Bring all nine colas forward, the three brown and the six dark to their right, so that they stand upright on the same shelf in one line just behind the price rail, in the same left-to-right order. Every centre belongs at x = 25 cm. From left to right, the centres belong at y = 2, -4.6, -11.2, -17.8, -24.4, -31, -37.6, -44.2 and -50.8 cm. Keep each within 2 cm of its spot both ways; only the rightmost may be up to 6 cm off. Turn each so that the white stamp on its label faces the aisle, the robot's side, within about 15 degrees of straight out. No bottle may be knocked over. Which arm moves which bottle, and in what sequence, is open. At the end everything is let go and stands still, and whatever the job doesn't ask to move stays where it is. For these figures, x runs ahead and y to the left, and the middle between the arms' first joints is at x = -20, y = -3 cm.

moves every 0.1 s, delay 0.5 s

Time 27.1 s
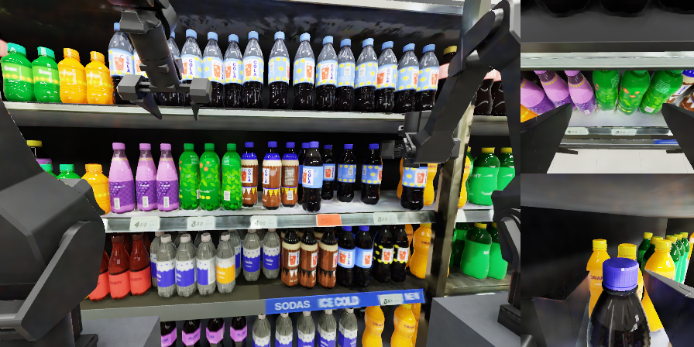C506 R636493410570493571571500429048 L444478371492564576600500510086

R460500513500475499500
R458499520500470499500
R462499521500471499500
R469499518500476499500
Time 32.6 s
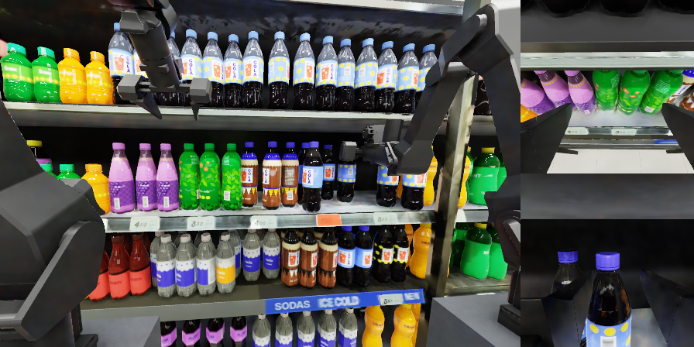C506 R588493421500482598600501500045 L444478371492564576600500510086

R499499511500501500500
R498499523500502500500
R498498526
R497499523500499500500
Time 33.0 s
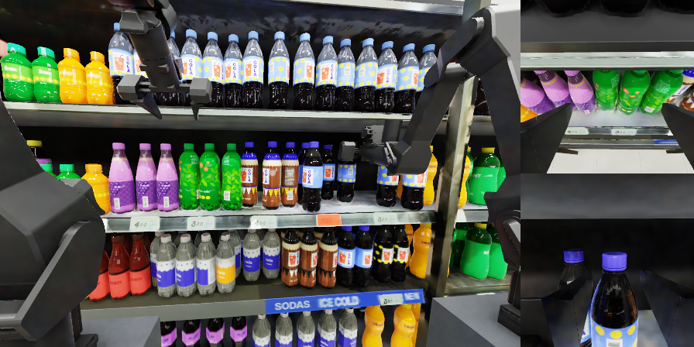C506 R587493422496482598600501504045 L444478371492564576600500510086

R498499513500498500473
R500499506500499500473
R500499501500500499485
R500500501500500499493
R500500500500500500493
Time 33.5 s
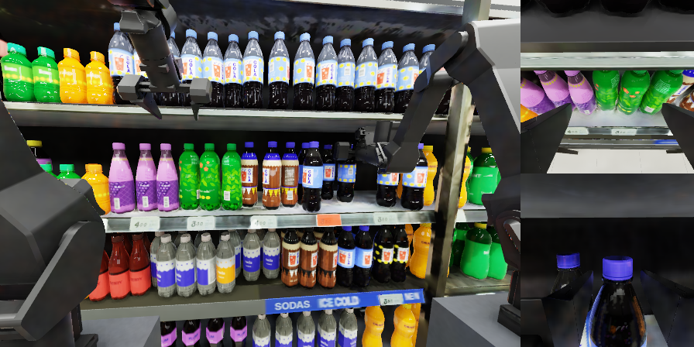C506 R586493430498482598600501502045 L444478371492564576600500510086

R500500500500500500493
hold
R500495500501500500490
R500490500502501500490
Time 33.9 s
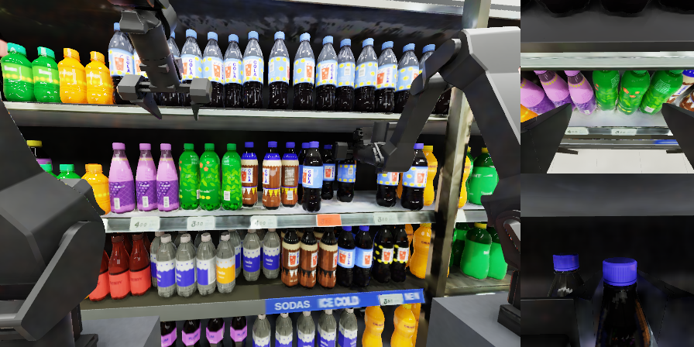C506 R585493432496482598600501504026 L444478371492564576600500510086

R503492494502505500490
R506495487502509501490
R515497475501516501490
R522497466501521501490
R528498461501524501490
R530498459501525501490
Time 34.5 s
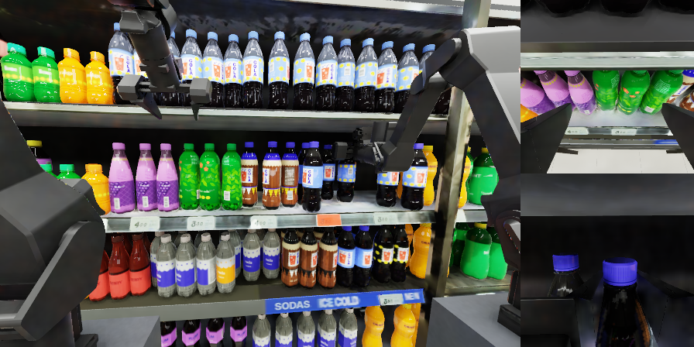C506 R586493432498483598600501502026 L444478371492564576600500510086

R529497465501522501490
R527498472501519500490
R521496483502512500490
R515496490502508500490
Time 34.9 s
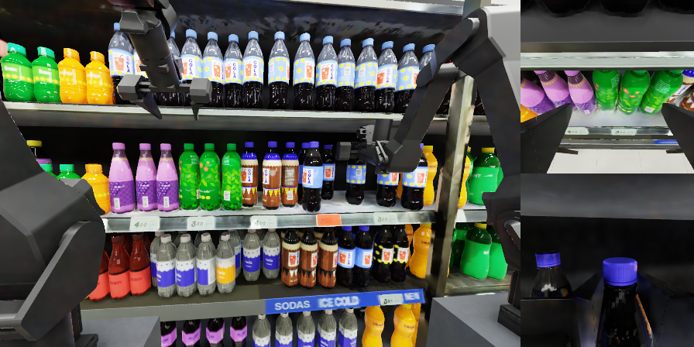C506 R592493422520483596598501479026 L444478371492564576600500510086

R508500496500504501490
R503504498
R501502499
hold
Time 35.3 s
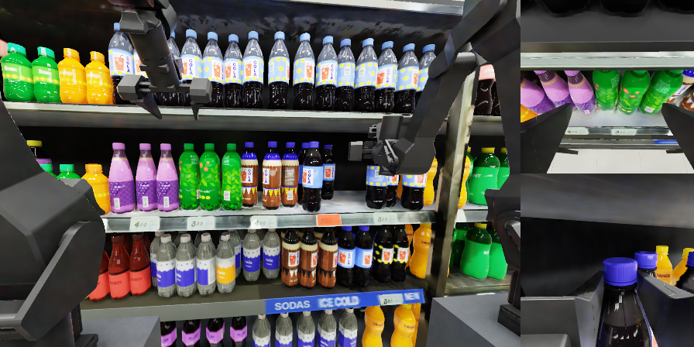C506 R604493409547482586588500452026 L444478371492564576600500510086

hold
hold
R499500500500499500522
R499500499500500500522
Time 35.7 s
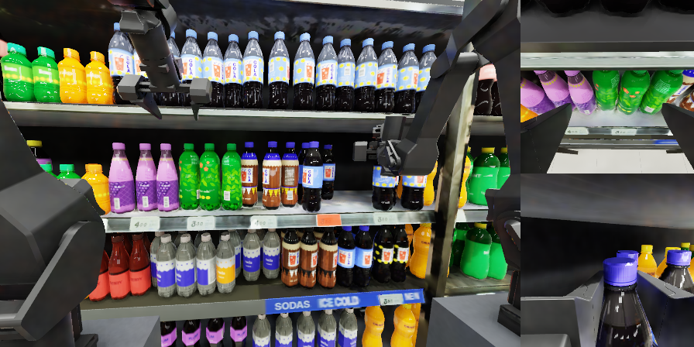C506 R607493407552482583585500447026 L444478371492564576600500510086

R496499494500499500516
R494501488
R488502486499497500500
R484502487500496500500
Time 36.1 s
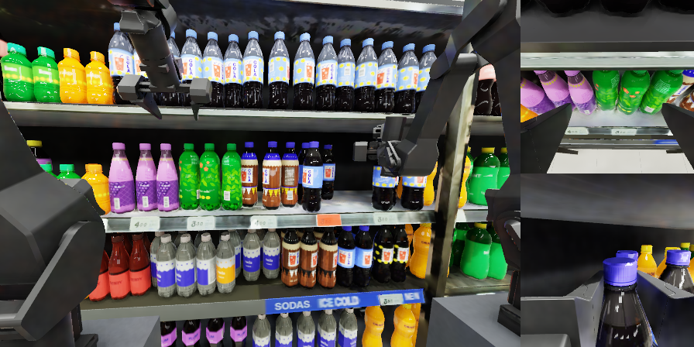C506 R607493407552482583585501447028 L444478371492564576600500510086

R479501495500494500500
R475501502500493500500
R474500517500493500500
R474500529500494500500
